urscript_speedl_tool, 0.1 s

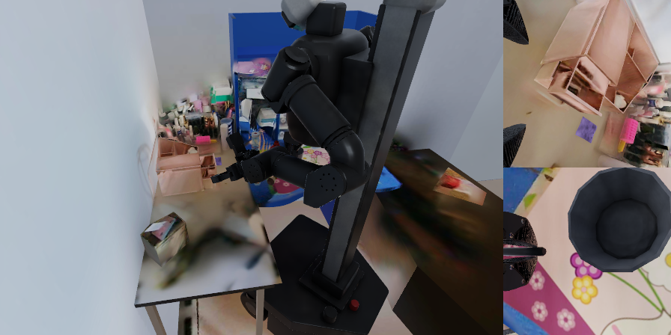R 167 750 1067, -17 96 -22, 81 1 -59, 11. L -121 681 907, -54 59 60, 75 2 66, 92. Camera 795, 0 58 81, 100 0 0

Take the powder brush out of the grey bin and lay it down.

speedl(in_tool([0.018, 0.002, 0.074, -0.01, -0.02, 0.04]), a=5) # right
rq_move(255) # right
speedl(in_tool([0.000, 0.000, 0.000, 0.00, 0.00, 0.00]), a=5) # left
rq_move(0) # left
